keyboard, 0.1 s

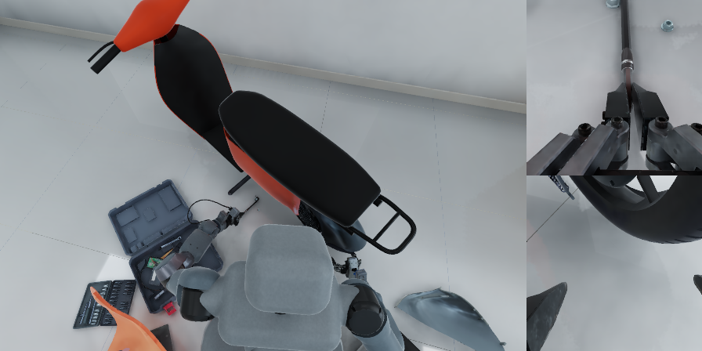R 404 1419 376, -14 59 80, 98 -1 18, 101. L -118 1498 640, 53 63 57, 73 0 -68, 6. Camera 1515, 0 86 52, 100 0 0

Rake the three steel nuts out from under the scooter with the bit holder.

L> a10 s3 x6
